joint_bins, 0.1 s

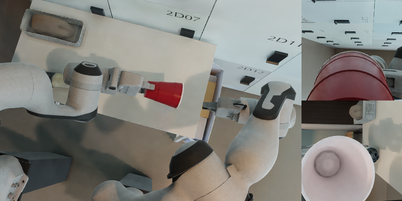R joints -47 34 5 -109 43 72 -18, 415 -421 191, -10 99 -14, 1 -14 -99, 26. L joints -14 25 -24 -126 -120 124 113, 422 -220 201, 8 -99 -14, 3 -14 99, 62. Camera 209 -278 1346, 15 4 -99, 25 -97 0

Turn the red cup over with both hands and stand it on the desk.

128 122 127 123 127 133 129 85 124 123 128 127 141 146 113 202
